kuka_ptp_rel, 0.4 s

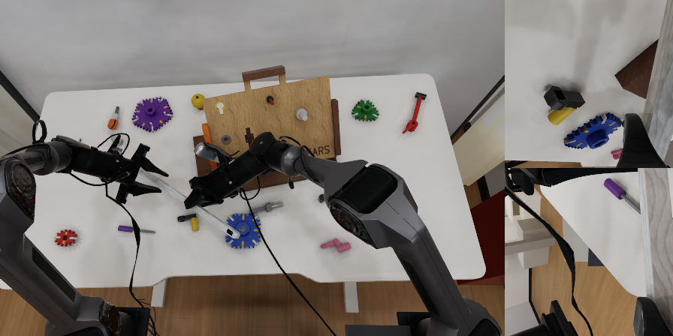R joints 42 141 -98 75 56 -27, 264 176 129, -34 79 -51, 16 -48 -86, 14. L joints 19 119 -60 -47 56 -2, 330 272 102, 3 -64 -76, 81 -43 39, 37. Camera 14 -10 873, 41 6 -91, 2 -100 -6

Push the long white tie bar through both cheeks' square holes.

R: PTP_REL {A1 0.07, A2 -0.17, A3 0.49, A4 0.47, A5 -0.34, A6 -0.50}
R: GRIP(0.0)
L: PTP_REL {A1 0.02, A2 0.15, A3 -0.26, A4 0.32, A5 0.13, A6 -0.25}
L: GRIP(38.0)
